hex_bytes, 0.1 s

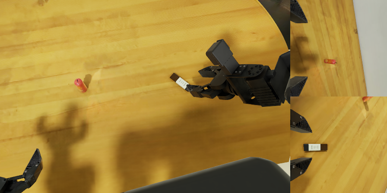R 161 713 287, -43 82 37, 65 1 76, 58. L -309 615 77, 9 56 82, 99 1 -12, 108. Camera 820, 0 95 31, 100 0 0

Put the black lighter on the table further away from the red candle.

7FB80080280080080074A800800800800800800000
